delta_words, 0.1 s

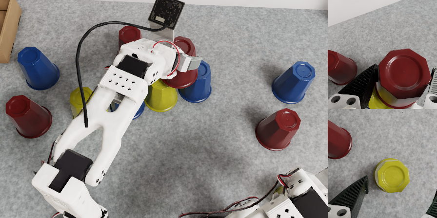R 227 458 67, 39 88 27, 55 1 -83, 72. L 27 419 297, 33 66 68, 90 -1 -43, 57. Camera 559, 2 91 41, 100 -2 0

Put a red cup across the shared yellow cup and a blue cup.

R left 1 down 2 tipaway 0 open 1 L down 10 tipaway 0 close 39
